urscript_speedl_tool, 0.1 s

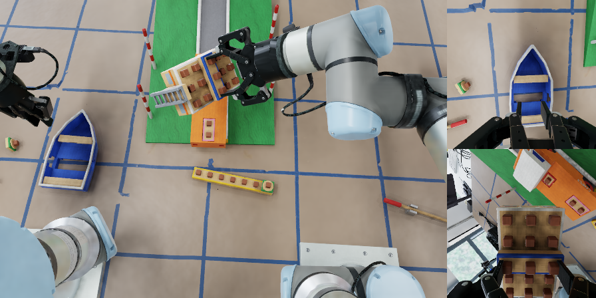R -6 579 409, -77 61 17, 36 64 -68, 77. L -430 728 380, 12 99 -5, 99 -13 -9, 33. Camera 900, 1 92 39, 100 -1 0

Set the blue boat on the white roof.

speedl(in_tool([0.003, 0.011, -0.003, -0.14, 0.02, -0.05]), a=5) # right
rq_move(145) # right
speedl(in_tool([-0.011, -0.027, 0.041, 0.11, 0.03, 0.04]), a=5) # left
rq_move(158) # left
